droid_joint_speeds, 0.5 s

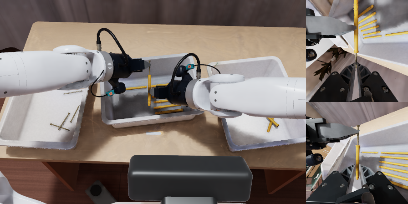R joints -2 -48 -31 -104 128 0 -6, 446 40 133, 40 71 -58, 41 -70 -58, 7. L joints -16 -45 48 -97 45 -2 12, 516 53 181, 47 -71 -52, 41 70 -59, 3. Camera -10 32 835, 51 1 -86, 1 -100 0

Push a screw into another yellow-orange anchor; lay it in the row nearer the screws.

[0.00, 0.00, 0.00, 0.00, 0.00, 0.00, 0.00, 1.00, 0.03, 0.05, 0.04, -0.11, 0.06, 0.10, -0.03, 1.00]
